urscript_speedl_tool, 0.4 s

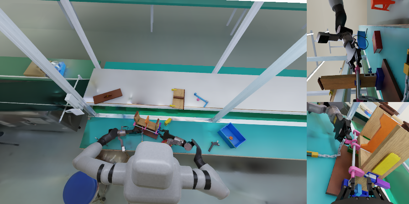R 77 1094 310, -84 24 48, 32 -50 81, 25. L -84 1100 324, 100 0 10, 0 100 0, 14. Camera 1196, 1 87 49, 100 -2 0

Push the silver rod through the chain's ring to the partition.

speedl(in_tool([0.000, 0.000, 0.000, 0.00, 0.00, 0.00]), a=5) # right
rq_move(161) # right
speedl(in_tool([0.000, 0.000, 0.000, 0.00, 0.00, 0.00]), a=5) # left
rq_move(143) # left
